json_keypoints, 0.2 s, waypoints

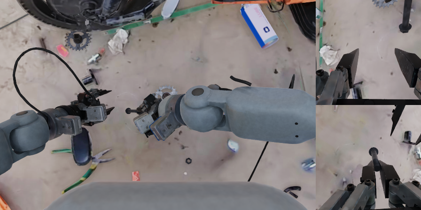R 311 65 132, 15 52 -84, 74 50 44, 9. L 348 148 114, 43 -54 -72, -89 -13 -44, 50. Camera 109 8 1189, 20 0 -98, 0 -100 0
{"right": {"points": [292.7, 2.8, 232.8, 300.3, 57.8, 125.4, 321.8, 72.3, 138.3]}, "left": {"points": [295.9, 213.4, 200.2, 317.0, 143.5, 98.8, 378.9, 152.5, 129.4]}}

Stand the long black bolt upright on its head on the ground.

{"right": {"points": [274.9, -6.6, 234.3, 273.4, 20.1, 116.9, 282.9, 36.8, 122.3]}, "left": {"points": [329.6, 157.9, 204.2, 326.1, 89.9, 99.3, 393.6, 92.3, 119.1]}}
